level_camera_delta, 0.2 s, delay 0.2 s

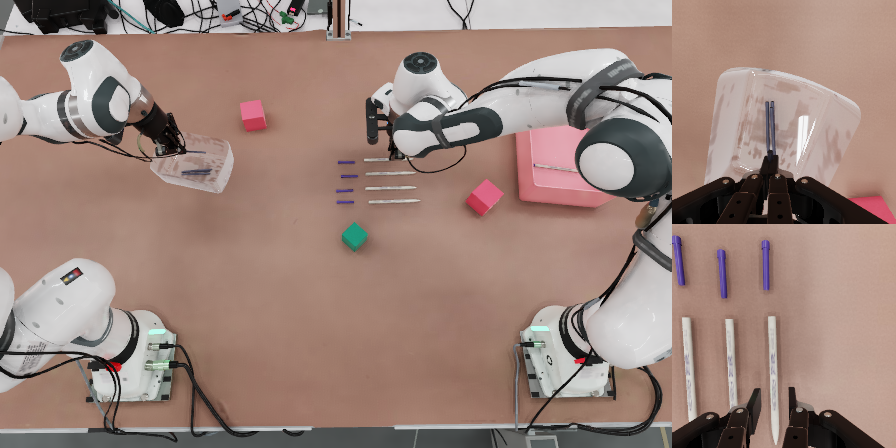R 154 1002 603, -4 100 0, -2 0 100, 30. L -424 930 571, 20 98 -2, -4 3 100, 4. Camera 1040, -1 93 36, 100 1 0

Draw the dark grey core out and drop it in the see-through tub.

R622417486499505498505 L500500504504502499522
